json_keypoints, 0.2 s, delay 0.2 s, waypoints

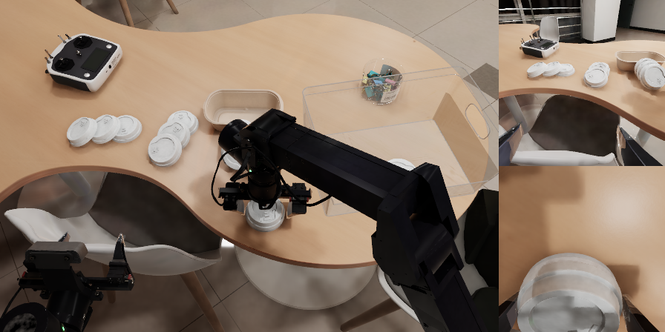R 351 3 17, -1 -1 -100, -7 -100 1, 87. L 246 294 124, 98 -1 -17, -2 -100 -5, 88. Camera 2 2 699, 56 4 -83, 1 -100 -5
{"right": {"points": [351.7, 4.1, 137.5, 354.1, 56.9, 17.1, 347.0, -50.3, 17.9]}, "left": {"points": [127.9, 295.4, 144.8, 245.1, 240.5, 121.2, 247.1, 348.1, 126.8]}}

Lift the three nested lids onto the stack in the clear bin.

{"right": {"points": [352.8, 5.1, 125.7, 356.0, 58.8, 5.7, 349.3, -48.8, 5.8]}, "left": {"points": [127.9, 295.4, 144.9, 245.2, 240.6, 121.3, 247.1, 348.2, 126.9]}}
